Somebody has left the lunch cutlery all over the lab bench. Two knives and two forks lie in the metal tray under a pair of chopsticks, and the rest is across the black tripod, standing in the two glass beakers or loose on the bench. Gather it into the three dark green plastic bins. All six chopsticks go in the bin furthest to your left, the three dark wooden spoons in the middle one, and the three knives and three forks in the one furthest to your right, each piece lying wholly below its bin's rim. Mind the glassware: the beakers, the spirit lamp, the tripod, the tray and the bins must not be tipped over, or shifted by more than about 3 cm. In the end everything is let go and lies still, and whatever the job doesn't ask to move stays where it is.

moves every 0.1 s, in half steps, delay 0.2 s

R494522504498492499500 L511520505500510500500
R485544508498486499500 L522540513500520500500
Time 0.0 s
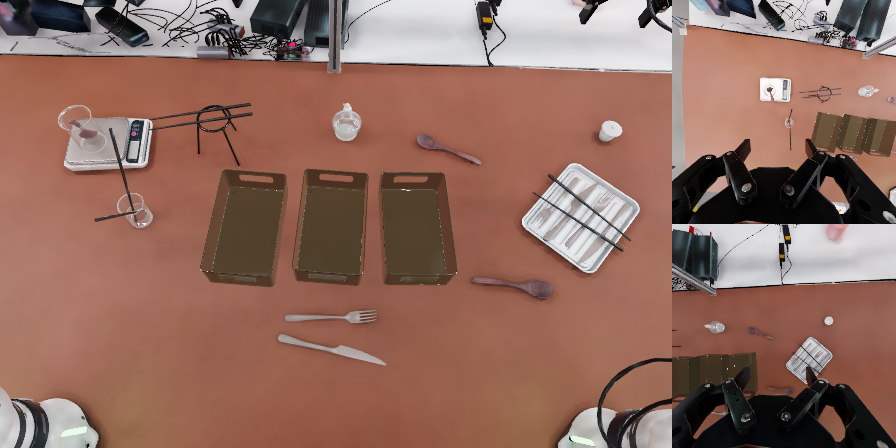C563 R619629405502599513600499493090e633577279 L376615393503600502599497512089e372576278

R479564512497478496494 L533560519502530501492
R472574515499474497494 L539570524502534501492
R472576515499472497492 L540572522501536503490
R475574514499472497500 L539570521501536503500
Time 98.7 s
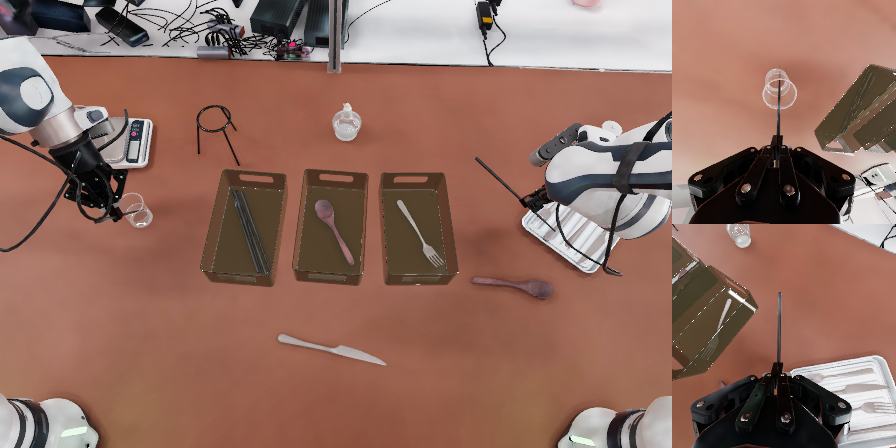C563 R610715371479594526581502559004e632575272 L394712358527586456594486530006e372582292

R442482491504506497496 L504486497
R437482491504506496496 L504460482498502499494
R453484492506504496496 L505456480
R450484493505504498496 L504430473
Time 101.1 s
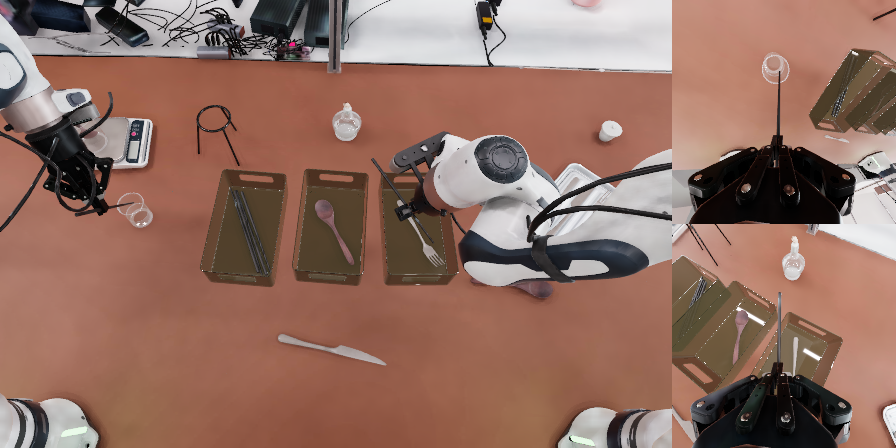C563 R545710363484594530587499548004e619579278 L395694353527586456595485528006e373576279

R414504507 L496488494
R420506509 L498490495
R424506509498504499496 L497494496
R413506508 L497498496
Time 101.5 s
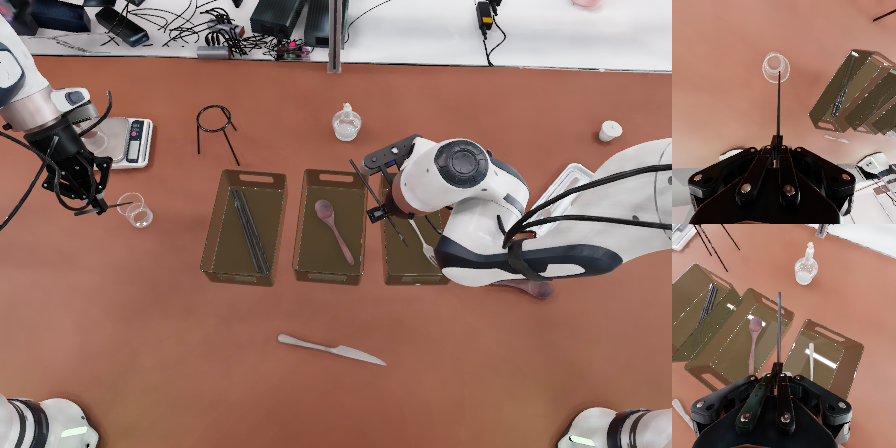C563 R532710361484594531588500547004e615582281 L395693352527586456594485529006e373576278

R401504507500506500496 L497500496
R391506504
R412506506
R418508508500504500496
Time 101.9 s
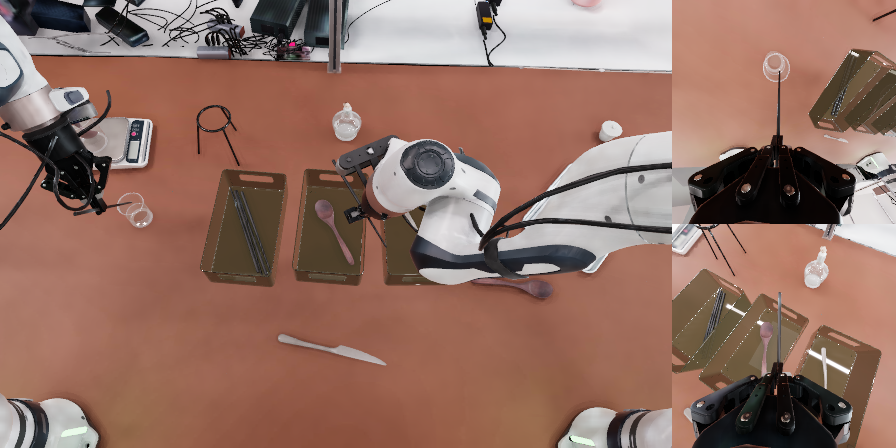C563 R520710360486594531590499544004e610585284 L395693352527586456594486530006e373576278

R421508510
R411506509500506500496
R397506505
R390506501499506502496
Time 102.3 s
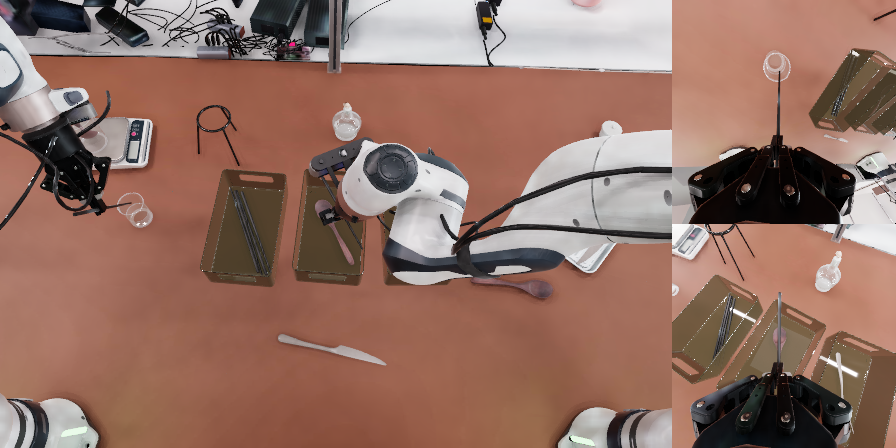C563 R509710360486594532590499543004e604589286 L395693352527586456594486530006e373576278

R409508504
R410508507
R407508508500504500496
R398508508500506500496
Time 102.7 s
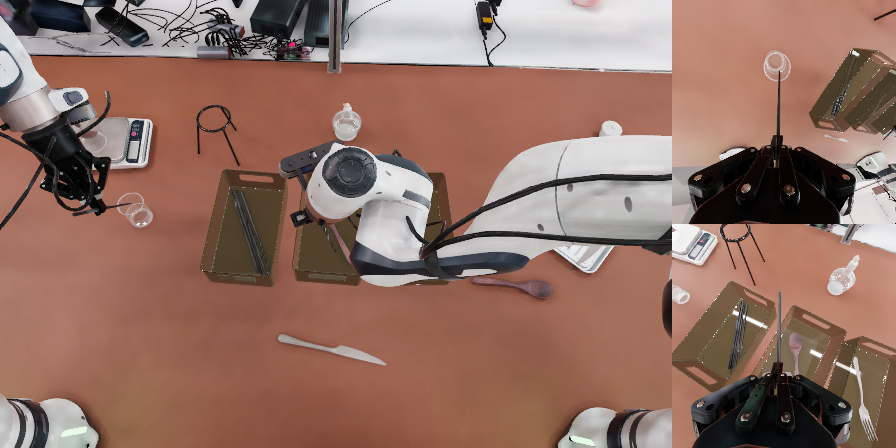C563 R496710358487594532591499541004e597594288 L395693352527586456594486530006e373576278

R412508506
R407508503
R403510506499504502496
R394508506499506502496
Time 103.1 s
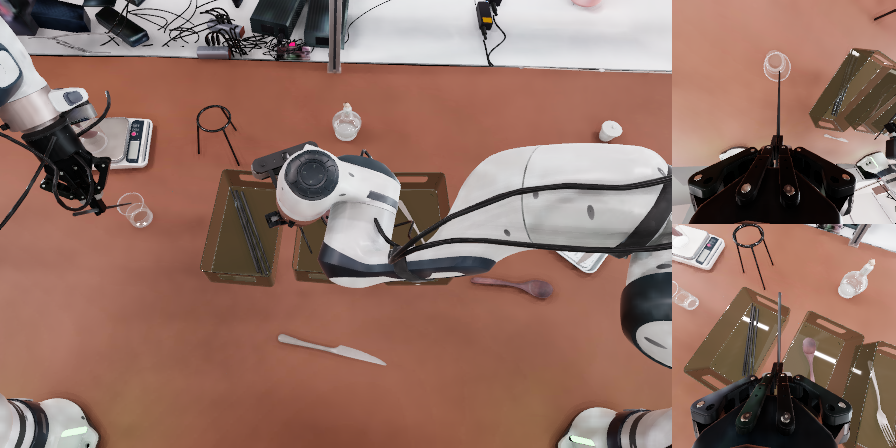C563 R485710357488594532592499539004e590600289 L395693352527586456594486530006e373576278

R412508506
R413512504
R415512505497504501496
R417526506
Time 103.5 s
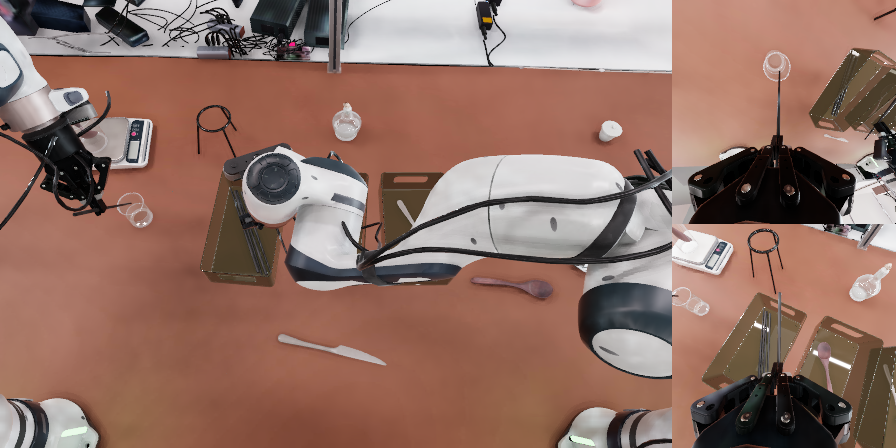C563 R473710357488594533593499537004e583607290 L395693352527586456594486530006e373576278

R416538503497504501496
R434560503
R449576504
R466588506
